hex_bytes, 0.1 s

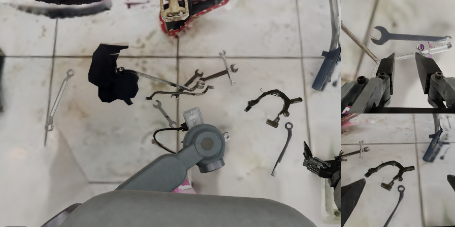R 406 962 179, -4 57 82, 100 -1 5, 101. L 89 1094 196, 5 98 19, 94 -11 32, 26. Camera 1196, 0 97 26, 100 0 0

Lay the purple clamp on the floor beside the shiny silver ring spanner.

8008008008008008000007318B083C8067AB7AABD1
